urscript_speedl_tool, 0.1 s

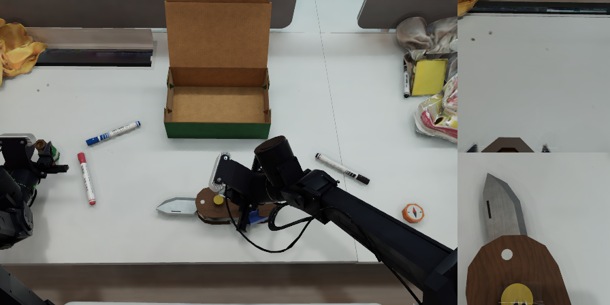R -2 741 287, -68 71 18, 25 -1 97, 0. L -437 788 422, -1 31 95, 100 1 1, 26. Camera 848, 1 89 46, 100 -1 0

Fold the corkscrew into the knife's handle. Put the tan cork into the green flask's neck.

speedl(in_tool([0.003, 0.007, -0.008, 0.00, 0.00, 0.00]), a=5) # right
rq_move(255) # right
speedl(in_tool([-0.023, -0.001, 0.013, 0.01, 0.03, 0.02]), a=5) # left
rq_move(255) # left
